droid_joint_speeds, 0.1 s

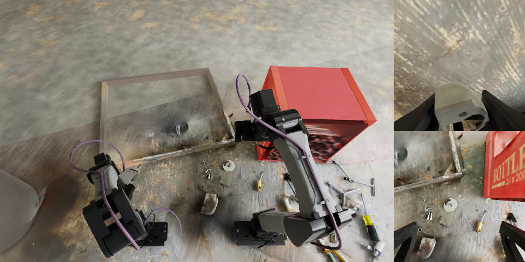R joints 15 75 91 -79 7 13, 277 -177 309, 47 -1 -88, 0 -100 1, 90. L joints 33 71 34 -56 0 52, 132 313 51, -3 -2 -100, -33 -94 3, 43. Camera -135 32 929, 56 -2 -83, -1 -100 2

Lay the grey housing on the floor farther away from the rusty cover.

[0.00, 0.00, 0.00, 0.00, 0.00, 0.00, 0.00, 0.22, 0.31, -0.10, 0.45, -0.01, -0.22, 0.76]
